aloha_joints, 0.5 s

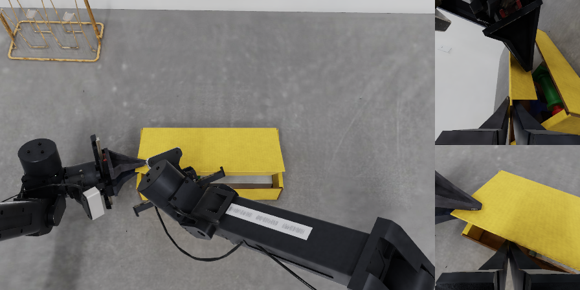R joints 58 109 77 -20 23 26, 309 77 100, 60 28 -75, 42 -91 0, 0. L joints -1 99 32 46 68 90, 334 136 116, 33 -93 -14, -39 0 -92, 3. Camera 1 -3 853, 45 -1 -89, 1 -100 1
[-0.021, 1.721, 0.551, 0.797, 1.184, 1.573, 0.03, 1.019, 1.896, 1.343, -0.357, 0.402, 0.455, 0.00]

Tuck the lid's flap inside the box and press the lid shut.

[-0.019, 1.837, 0.483, 1.103, 1.182, 1.586, 0.00, 1.034, 1.885, 1.286, -0.295, 0.388, 0.451, 0.00]
